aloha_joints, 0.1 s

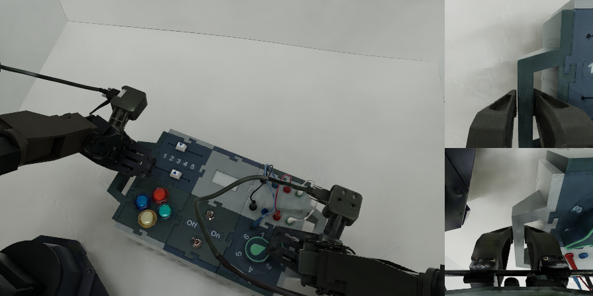R joints 73 -22 65 -22 52 105, 99 -161 126, 25 -8 -96, 31 95 0, 14. L joints -26 -13 55 5 34 -12, 238 192 125, 22 -7 -97, -30 -95 0, 14. Camera -22 -22 750, 45 5 -89, 12 -99 0
[-0.455, -0.236, 0.964, 0.080, 0.601, -0.214, 0.21, 1.277, -0.389, 1.129, -0.380, 0.906, 1.841, 0.22]

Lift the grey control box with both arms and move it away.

[-0.449, -0.237, 0.962, 0.081, 0.599, -0.221, 0.00, 1.279, -0.387, 1.126, -0.384, 0.904, 1.837, 0.00]
